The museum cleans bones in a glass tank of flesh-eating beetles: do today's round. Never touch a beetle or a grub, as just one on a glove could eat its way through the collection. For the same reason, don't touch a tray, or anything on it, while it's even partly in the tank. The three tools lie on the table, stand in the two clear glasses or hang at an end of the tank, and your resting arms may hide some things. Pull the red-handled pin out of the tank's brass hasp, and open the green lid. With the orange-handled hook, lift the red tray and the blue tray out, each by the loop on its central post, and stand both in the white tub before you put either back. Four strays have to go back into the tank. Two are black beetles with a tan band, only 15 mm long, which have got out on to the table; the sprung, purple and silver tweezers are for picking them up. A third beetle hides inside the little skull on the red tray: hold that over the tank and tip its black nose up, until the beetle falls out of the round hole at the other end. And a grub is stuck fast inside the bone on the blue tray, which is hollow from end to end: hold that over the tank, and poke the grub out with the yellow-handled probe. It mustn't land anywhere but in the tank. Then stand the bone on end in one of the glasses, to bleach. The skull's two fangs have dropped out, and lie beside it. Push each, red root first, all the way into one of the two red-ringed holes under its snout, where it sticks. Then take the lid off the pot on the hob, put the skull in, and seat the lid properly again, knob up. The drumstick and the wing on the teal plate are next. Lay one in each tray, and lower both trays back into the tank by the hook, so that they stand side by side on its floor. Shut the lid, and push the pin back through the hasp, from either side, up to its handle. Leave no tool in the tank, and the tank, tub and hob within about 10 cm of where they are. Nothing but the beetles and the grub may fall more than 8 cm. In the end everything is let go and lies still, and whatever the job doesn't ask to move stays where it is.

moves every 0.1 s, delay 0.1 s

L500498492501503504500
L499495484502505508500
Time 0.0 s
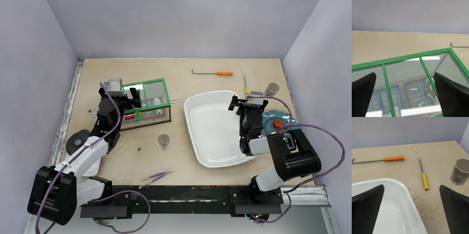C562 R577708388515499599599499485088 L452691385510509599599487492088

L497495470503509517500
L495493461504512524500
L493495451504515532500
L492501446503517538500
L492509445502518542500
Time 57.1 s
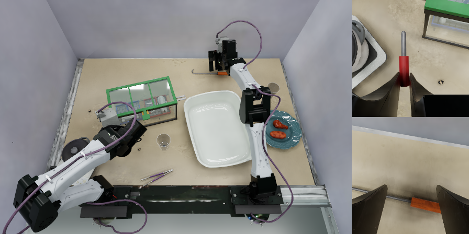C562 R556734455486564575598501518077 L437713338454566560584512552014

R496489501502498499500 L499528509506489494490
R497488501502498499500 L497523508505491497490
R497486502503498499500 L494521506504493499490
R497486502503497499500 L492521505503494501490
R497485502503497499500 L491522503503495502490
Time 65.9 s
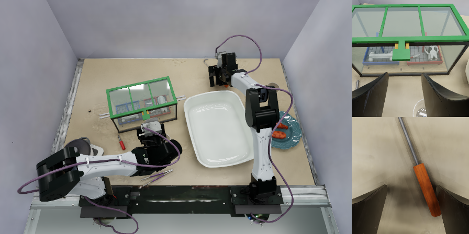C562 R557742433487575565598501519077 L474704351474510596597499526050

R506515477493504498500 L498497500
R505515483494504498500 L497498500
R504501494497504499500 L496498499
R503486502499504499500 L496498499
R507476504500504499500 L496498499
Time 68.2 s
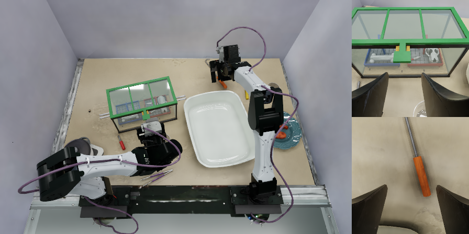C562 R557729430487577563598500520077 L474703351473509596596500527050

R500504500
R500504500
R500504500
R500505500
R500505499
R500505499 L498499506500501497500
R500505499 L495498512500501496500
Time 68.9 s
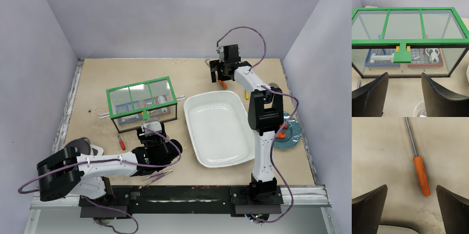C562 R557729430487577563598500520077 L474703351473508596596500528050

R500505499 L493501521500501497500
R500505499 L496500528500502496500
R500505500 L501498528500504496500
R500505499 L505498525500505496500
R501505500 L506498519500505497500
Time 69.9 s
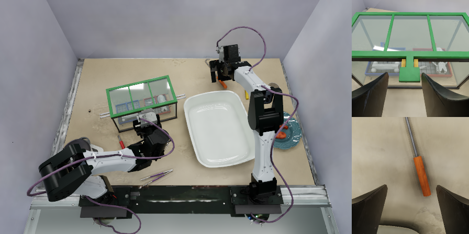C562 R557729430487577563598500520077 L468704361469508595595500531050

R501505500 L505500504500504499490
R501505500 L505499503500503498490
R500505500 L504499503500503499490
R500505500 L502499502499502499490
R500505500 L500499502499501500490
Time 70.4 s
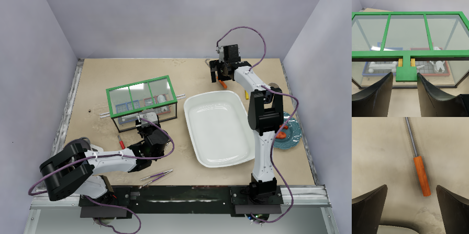C562 R557729430487577563598500520077 L469705361472508596596499529035

R501504500 L499500502499501500490
R500505499 L498499501499500501490
R500504500 L497499501499500501495
R500503500 L497499501499500501495
R500503500 L497499501499500501495
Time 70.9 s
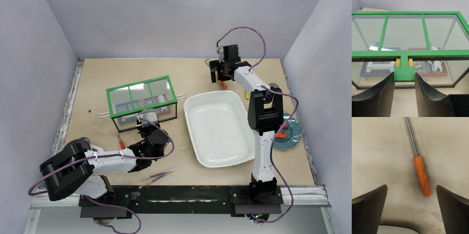C562 R557729430487577563598500520077 L470705361473508596596498527030

R500503500 L497499501499500501505
R500503500 L497499501
R500503500 L498500501
R500502499 L498500501
R501500500 L498500501
L498499501
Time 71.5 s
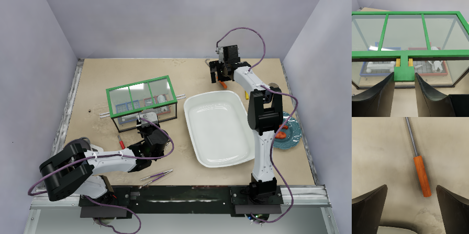C562 R557730430487577562598500520077 L470705361473509596596499527030

L498499501
L498500501
L498500501
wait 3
L500478504503499498500
L502457506506499495500
L502442509508500496500
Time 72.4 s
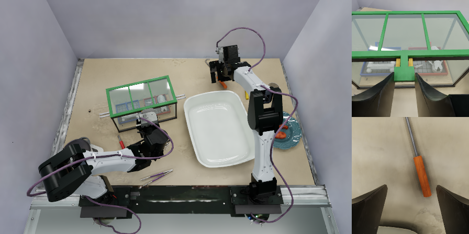C562 R557730430487577562598500520077 L470704361473509596596499527030

L503431511510500496500
L503437511510501496500
L503448511509501496500
L502450512510501495500
L501447514510500495500
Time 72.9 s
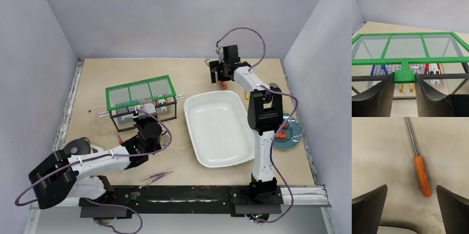C562 R557730430487577562598500520077 L469690364474504596597501526030

L501446515511500495500
L500446516511500494500
L500450517511500493500
L500452519511500492500
L499451521512500492500
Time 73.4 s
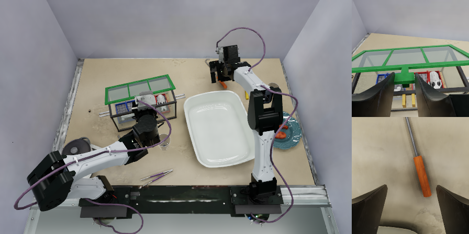C562 R557730430487577562598500520077 L468681369475500597597505525030

L497449523513500492500
L498453522512500492500
L498456521512499492500
L497457523512499493500
L495456527513499493500
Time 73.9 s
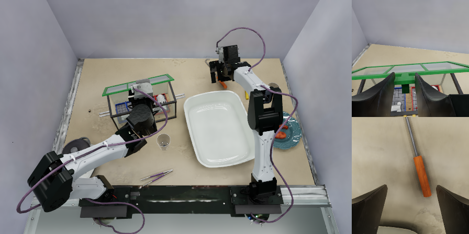C562 R557730430487577562598500520077 L466672376475495597597504525030

L496458527512500494500
L497463524511500494500
L496465525511500495500
L495464529512500496500
L495466530512500496500
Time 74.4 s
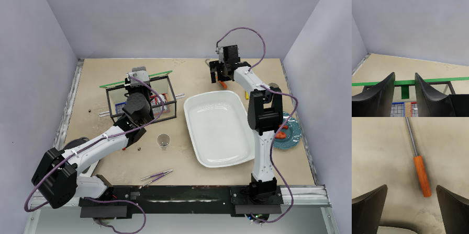C562 R557730430487577562598500520077 L463664384475489596597502525030

L496469528511500497500
L496473527510500497500
L495474530510500498500
L495475532511501498500
L495478532511501499500
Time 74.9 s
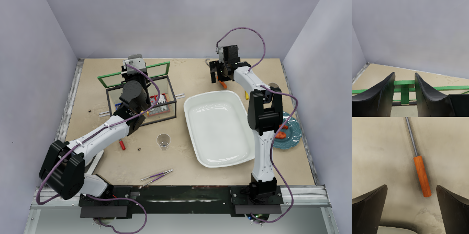C562 R557730430487577562598500520077 L460659395474484595597500526030

L496481529510501499500
L496483528509501499500
L496485527509501499500
L496487528509501499500
L496489528509501499500
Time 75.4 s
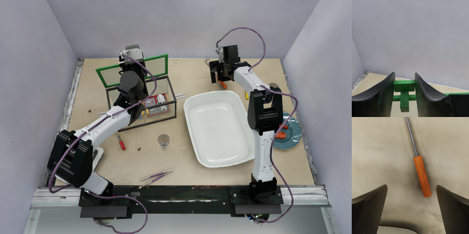C562 R557730430487577562598500520077 L457657405475478594597500526030

L496490529509500499500
L497492527508500499500
L497493525508500499500
L500493517507501499500
L502492511506501499500
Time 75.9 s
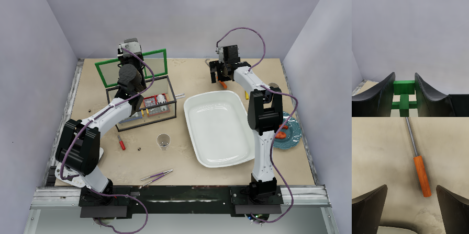C562 R557730430487577562598500520077 L454657414474474593596500527030

L500502505503500499500
L498512503500498500500
L499512503500499500520
L499511503500499500520
L499510503500499500517
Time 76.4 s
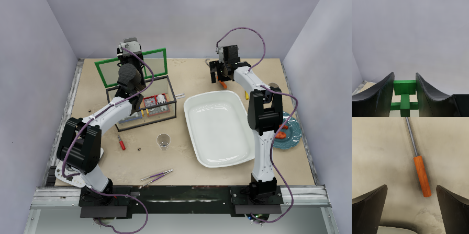C562 R557730430487577562598500520077 L453658415473474593596500528040

L506505503
L508504503
L509504503
L509504503502502499500
L512496491504503498500
L516488480506504497500
L518492471506504497500
L518490464506503496500
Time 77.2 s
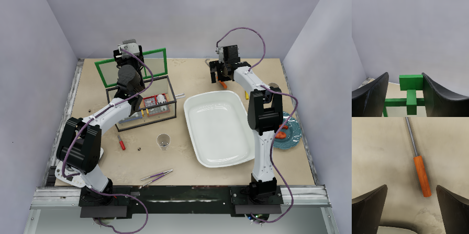C562 R557730430487577562598500520077 L452660413472476593596502529050

L516486467508503496500
L514484473509502495500
L511482482509503495500
L511483488509503495500
L510490496507503497500
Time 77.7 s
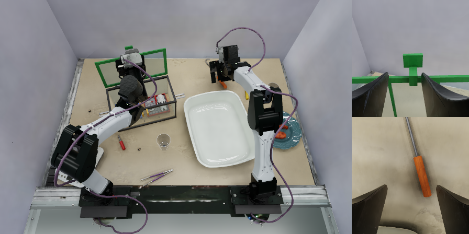C562 R557730430487577562598500520077 L453662405470477593595503531050

L509498501505503498500
L510499501504504498500
L512499501504504498500
L513498501504504498500
L513498501504504498500
L513498501505505498500
L514497501505505498500
L514497501505505498500
L514497501505505498500
L514497501505505498500
L514497501505505498500
L514497501505505498500
L514497501505505498500
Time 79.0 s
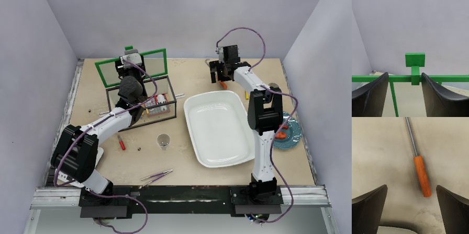C562 R557730430487577562598500520077 L453662404469477592595502533050

L513497501504505498500
L510495500504504498500
L509493499504504498500
L507494499503503499500
L507495499502503499500
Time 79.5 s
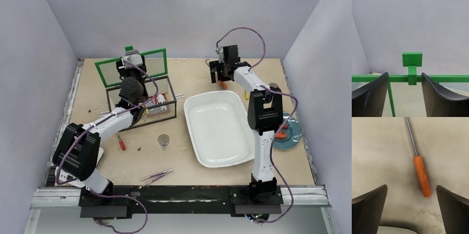C562 R557730430487577562598500520077 L454663405469475592595501532050

L507496499502503499500
L507496500502503499500
L507496500502503499500
L507496500502503499500
L506496500502503499500
L507496500502503499500
L506497500502503499500
L505497500
L505497500
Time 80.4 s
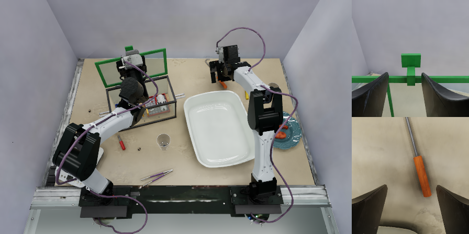C562 R557730430487577562598500520077 L454662405470474592595500531050

L505498500
L504498500
L504498500
L504498500
L504498500
L504498500
L504498500
L503499499
L502499499
hold
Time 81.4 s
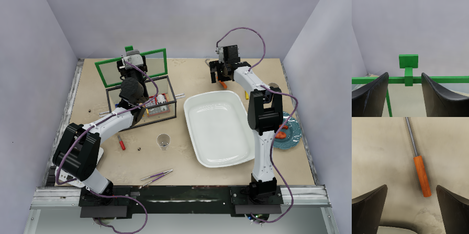C562 R557730430487577562598500520077 L455662405472474592596500530050

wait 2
R507506498500498500492 L505498487498502498500
R514512497499495500492 L510496474496504497500
R516507499500490500478 L512498454491506497500
R517495504502485501484 L508495438488505496500
R514491507503482501475 L499499433485503497500
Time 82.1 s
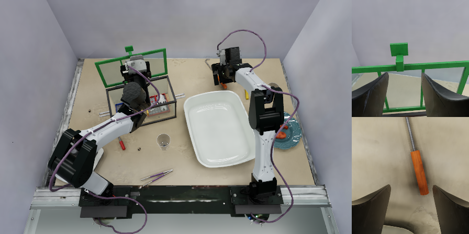C562 R560733428485579560597500524061 L461663397479478595598501522050

R509492505503480501485 L494509436481502499500
R504494504502482501484 L490515446479503500500
R500497502501484501493 L488517454478504501500
R498500501500489502500 L479523459477503502500
R497502501500493502500 L471527461476503503500
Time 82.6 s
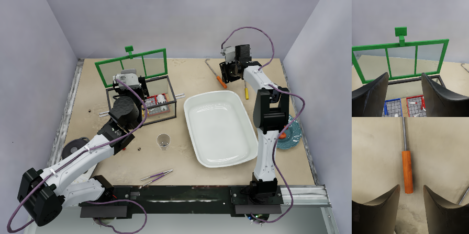C562 R565730430475577558591499540036 L462659375488493599599497511050

R494505500499495502500 L464529461475504503500
R491506500499495501500 L462528459474507502500
R492506500499496501500 L455530458472509503500
R492506501499497501500 L453533455470511505500
R495506501 L457535455470513505500
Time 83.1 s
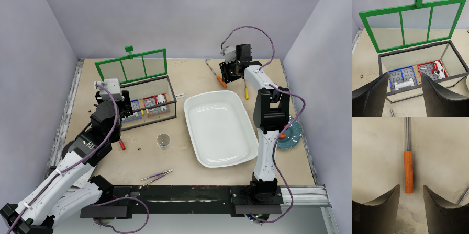C562 R564730430473577558590499544036 L449669361495520598600501505050

R495505501 L464536454470515504500
R495505501 L472535457471517503500
R495505501 L476534459471518503500
R494505501 L481528460474519502500
R494505501 L484523462477520501500
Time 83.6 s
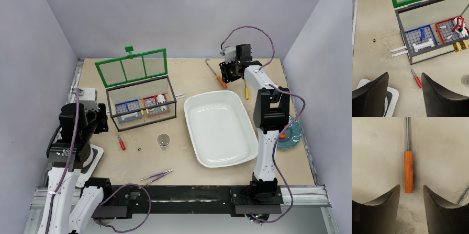C562 R564730430473577558590499544036 L430682347500552585600502498050

R495506501 L491515469483518500500
R495506501 L497510475487517500500
R495506501 L504502483493514500500
R495507501 L506495489498511501500
R495507500 L501498495500506502500
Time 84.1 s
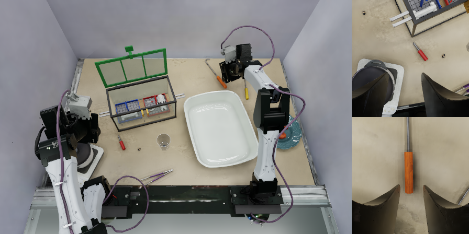C562 R564730430472577558590499544036 L425690339512570571599498485050

R495508500 L497502498500502503500
R495508500 L495501498500501503500
R495508500 L495501498
R495508500 L496501498
R495508500 L497500499
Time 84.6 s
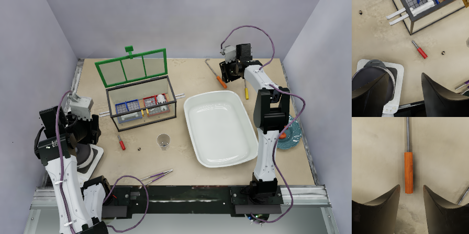C562 R564729430472577558590499544036 L425691338514570570598499482050

R496507500 L497501499
R496507500 L497500499
R497505500 L497500499
R498503500 L497500499
R498502500 L497500498
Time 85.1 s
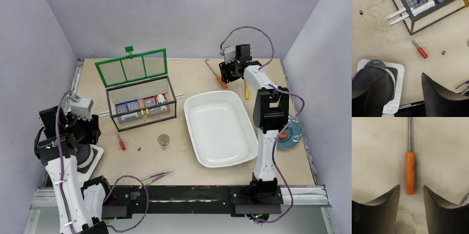C562 R563731430471577557589500545036 L425691338514570570598499482050

R498502500 L497500498
R498502500 L498500499
R498503500
R498502500
R498502500
R498502500
R498502500
R498502500
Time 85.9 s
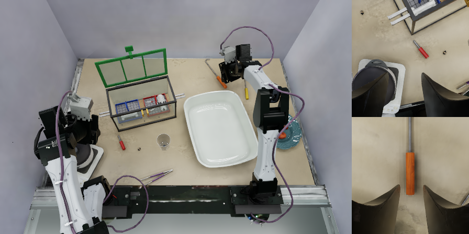C562 R563731430471577557589500545036 L424691338513570570598500482050

R498502500
R498503500
R499502499
hold
hold
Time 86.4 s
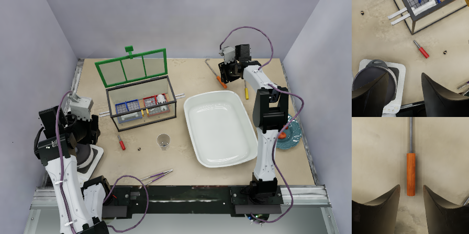C562 R563731430471577557589500546036 L424691338513570570598500481050

hold
R499512499
R499524499499500500500
R497532501498501501500
R495538502497502502500
R497528508500503501500
R498513514504504500500
R498502512504502500500
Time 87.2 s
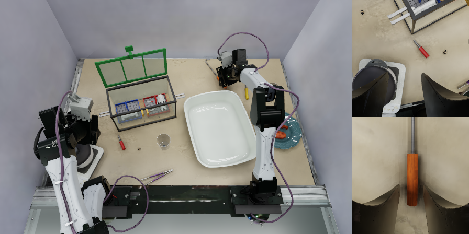C562 R562741430471579554589502546036 L424691338513570570598500481050

R498497507503500500500
R500496505
R501498504
R501498503
R501498503
R501498503
R501498503
R501498503
R501499503
R501499503
R501499503
R501499502
R501500502
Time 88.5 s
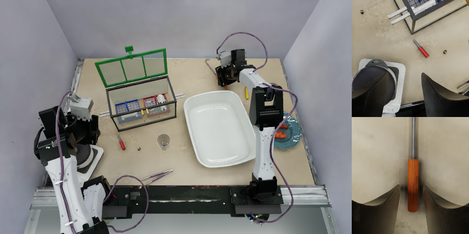C562 R561741432470578555589501546036 L424691338513570570598500481050

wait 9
R501499502
hold
hold
hold
R501500500500501500464
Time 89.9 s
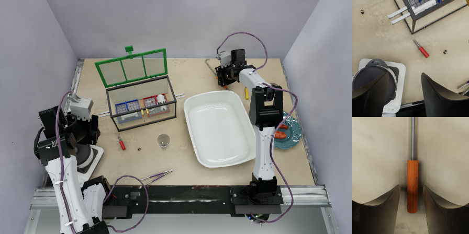C562 R561741432470577556589501546036 L424691338513570570598500482050

R501500500501501500464
R501500500500501500476
R501500500500500500485
R501500499500500500485
R501500499500500500485
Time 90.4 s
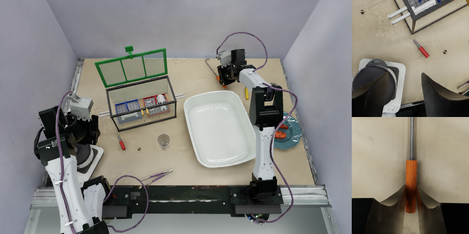C562 R561741433470577556589501546015 L424691338513570570598500482050

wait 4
R501472497503500500490
R501444495506500500490
R506451490504496499490
R511460484503492499490
R513473484504484497490
R512490481502476496490
R513506483502468495490
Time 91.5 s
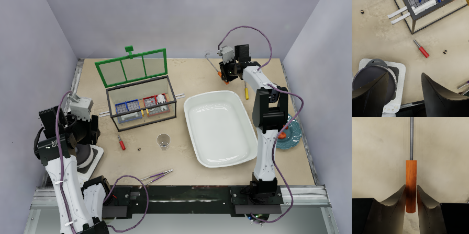C562 R562731431467575558585497553015 L424691338513570570598500482050

R511513487503461495490
R508512486505457495490
R506510485505454495490
R505505481505454495490
R504498481506453496490
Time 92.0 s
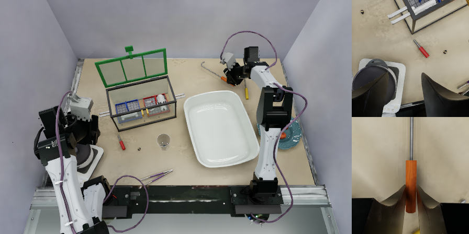C562 R568735429452575545557487582015 L424691338513570570598500482050

R502496480506457498490
R502499477503461499490
R499508475500469501490
R497513476498476502490
R495522477496484503490
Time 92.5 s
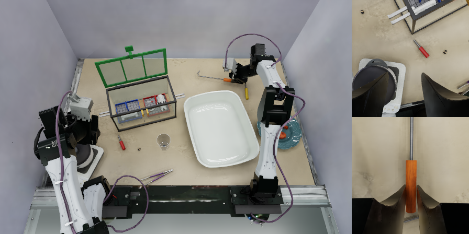C562 R571734428441575529516475596015 L424691338513570570598500482050

R494528479495490504490
R493516490498493504490
R491506497501495503490
R492499501502496503490
R493497500501497503490
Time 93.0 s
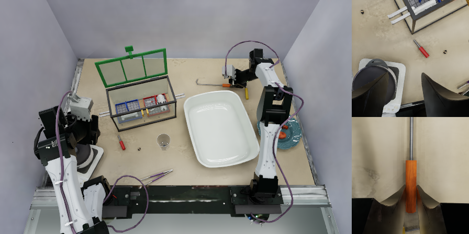C562 R571740425439576524506475597015 L424691338513570570598500482050

R495498497499498503490
R495498496498498503490
R495498496498498503490
R495498495498498503490
R495499494498498503490
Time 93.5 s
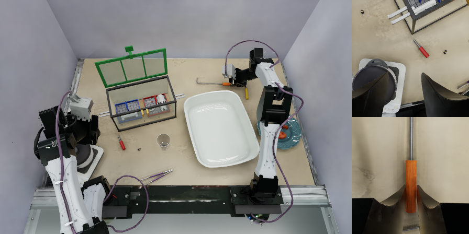C562 R571740427439575525506473596015 L424691338513570570598500482050

R495500493497498503490
R495500493497498503490
R495500493497498503490
R495500493497498503490
R495500493497498503490
R495500493497498503490
R495500493497499503490
R496500494498499503490
R497499496
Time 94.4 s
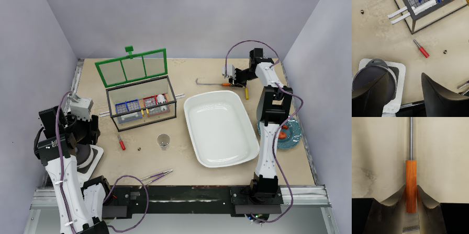C562 R571740426438575524505474596015 L424691338513570570598500482050

R497499496
R497500496
R498500496
R498500496
R498500496498500501519
R498500496498500501519
R498500496498500501517
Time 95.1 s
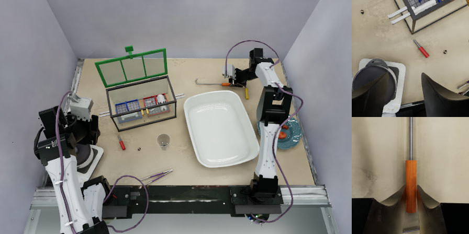C562 R570740426438575523504474596023 L424691338513570570598500482050

R498500496
R498500497
R498500497
R498499498
R498500498
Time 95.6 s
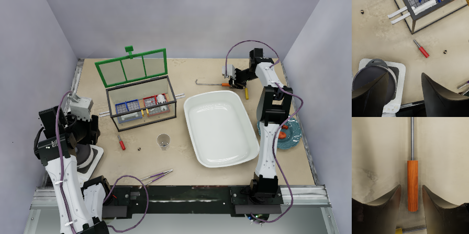C562 R570740426438575523504474597033 L424691338513570570598500482050

R499500498
R498500498
R498500498
R498500498
R499500498
R498501498
R498501498
R499501498
R499500498
R499500498
R499501498
R499500498
R498471500504500501500
R497441502508500501500
R497425501506502502500
R498411500505505503500
R501425498501511505500
R505452491494516508500
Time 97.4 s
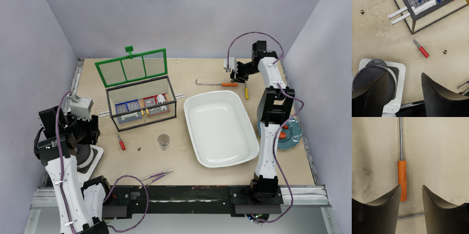C562 R570726428437573527506469595033 L424691338513570570598500482050

R505478488487523511500
R504491490484527514500
R506494494483534515500
R509487502486538514500
R508478507488541515500
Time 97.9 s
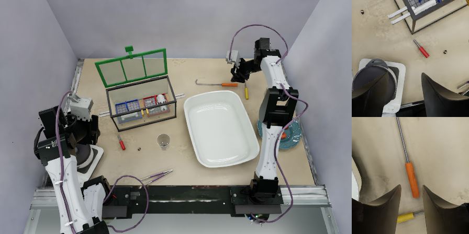C562 R569723424437571530532489594033 L424691338513570570598500482050

R508474510489542515500
R509476511489543515500
R511479511488544515500
R508482510487543515500
R505482510487543515500
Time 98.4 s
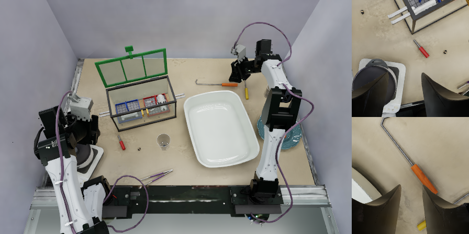C562 R568722424440568542568516571033 L424691338513570570598500482050

R505481510488543515500
R506480510488544514500
R508479510488544514500
R508478511489544514500
R507480509488544515500
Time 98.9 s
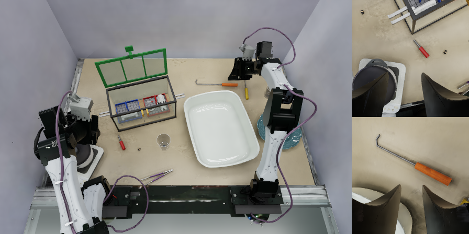C562 R569722424450570551587542528033 L424691338513570570598500482050

R506481508488544515500
R506483505487544514500
R505485503485544514500
R505478506487544514500
R505471510490544514500
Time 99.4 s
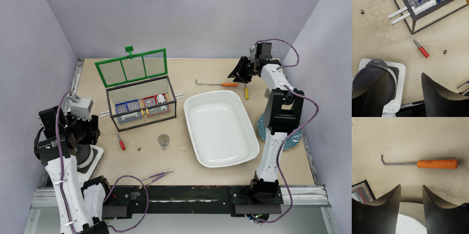C562 R570722425463574555579557477033 L424691338513570570598500482050

R506487508486544514500
R506503507482544513500
R507504506482544513500
R507504505481544513500
R507508502481544513500
